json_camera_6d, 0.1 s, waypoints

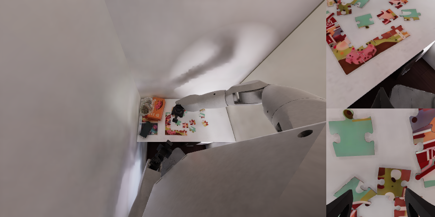R 132 63 996, 1 43 90, -94 -31 16, 57. L 46 276 807, 47 -28 83, 79 55 -26, 0. Base. Head -38 65. Camera 983, 0 -44 -90
{"right": {"position": [0.132, 0.063, 0.996], "rotation": [-0.350, 0.849, -0.395, -0.937, -0.312, 0.160], "gripper": 0.057}, "left": {"position": [0.046, 0.276, 0.807], "rotation": [0.386, -0.785, -0.484, 0.792, 0.552, -0.262], "gripper": 0.000}, "base": [0.000, 0.000, 0.000], "head": [-0.668, 1.131]}

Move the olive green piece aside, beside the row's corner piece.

{"right": {"position": [0.132, 0.068, 1.005], "rotation": [-0.350, 0.849, -0.395, -0.937, -0.312, 0.160], "gripper": 0.056}, "left": {"position": [0.046, 0.276, 0.807], "rotation": [0.387, -0.785, -0.483, 0.792, 0.552, -0.262], "gripper": 0.000}, "base": [0.000, 0.000, 0.001], "head": [-0.668, 1.127]}
